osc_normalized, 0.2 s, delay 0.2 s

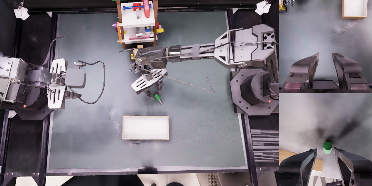R -5 -43 26, -43 -26 -87, 55 -84 -2, 30. L -16 236 188, -1 -35 -94, -100 1 1, 25. Camera -160 30 802, 21 0 -98, -2 -100 0

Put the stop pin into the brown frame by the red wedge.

[0.000, -0.002, -0.006, 0.000, 0.000, 0.000, -0.09, 0.000, 0.000, 0.000, 0.000, 0.000, 0.000, 0.01]
